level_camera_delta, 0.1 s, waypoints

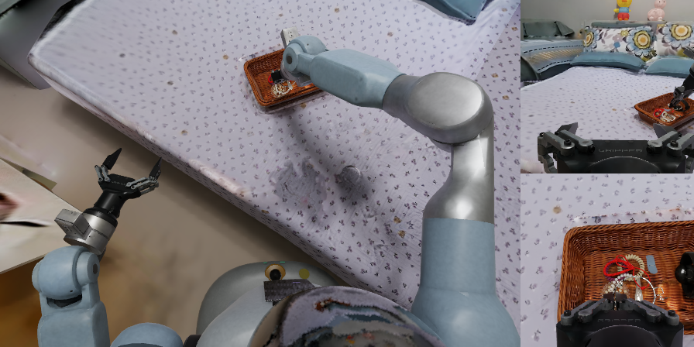R 64 833 615, -14 89 43, 95 0 31, 4. L -286 662 283, 25 26 93, 97 -3 -25, 104. Camera 926, 0 94 33, 100 0 0

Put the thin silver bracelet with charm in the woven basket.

R486520524501501500496
